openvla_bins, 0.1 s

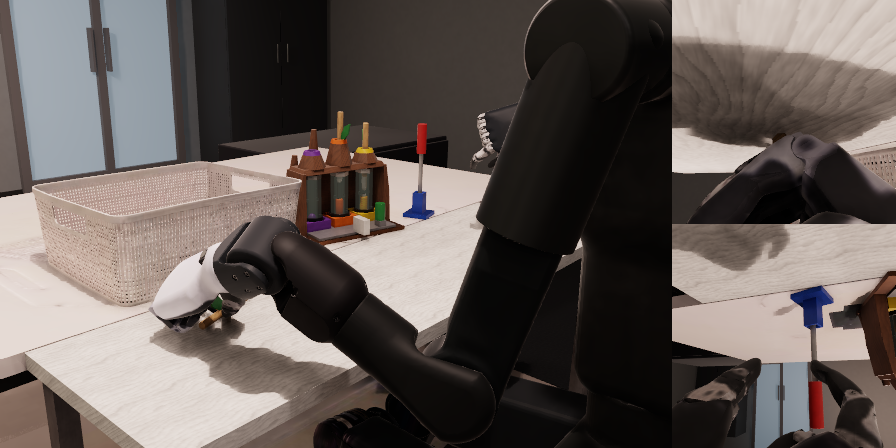R 272 -108 1212, -37 44 82, -87 14 -47, 36, tips 7 91 171, 8 148 180, -12 101 122, -23 102 122, -37 101 124. L -151 113 859, 30 42 85, -91 -14 39, 7, tips 29 116 161, 30 150 165, 30 111 106, 50 114 101, 65 118 97. Camera 357, 0 -96 -28

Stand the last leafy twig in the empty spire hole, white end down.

128 128 128 128 128 128 111 128 128 128 128 128 128 128 128 128 128 128 128 128 128 128 128 123 126 128 128 128 0 128 128 128 128 128 128 128 128 128 128 128 128 128 128 128
